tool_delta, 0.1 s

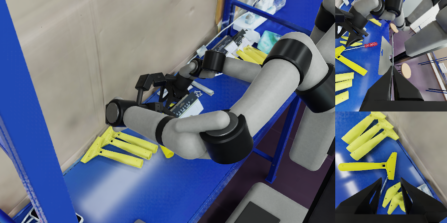R -10 1015 956, -53 82 -20, -35 0 94, 45. L 12 858 765, 81 46 37, 59 -62 -52, 1. Camera 1081, 0 74 67, 100 0 0

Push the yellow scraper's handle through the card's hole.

R495500520502500498501 L500500500500500500499
